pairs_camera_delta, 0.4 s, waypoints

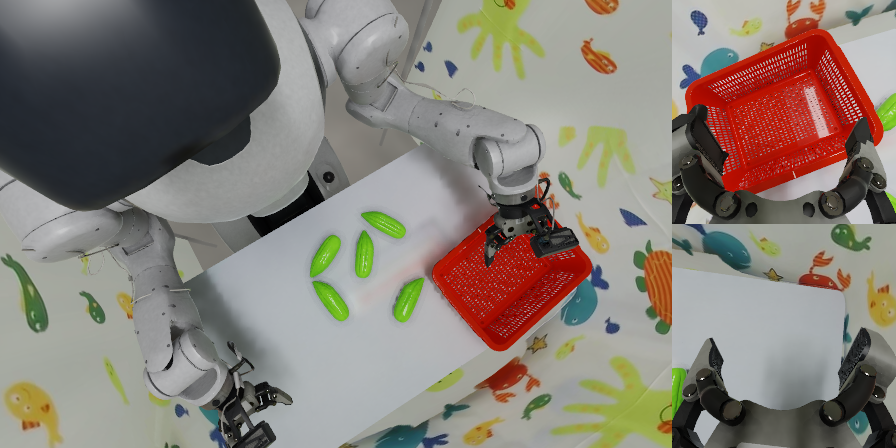R -139 412 691, 52 71 47, -76 64 -11, 121. L 394 71 726, 32 84 44, -94 32 7, 121. Camera 958, 0 -16 -99

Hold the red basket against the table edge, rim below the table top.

L: position x=+48 y=-55 z=+39 rotation rx=+10.6 ry=+24.2 rz=+10.5
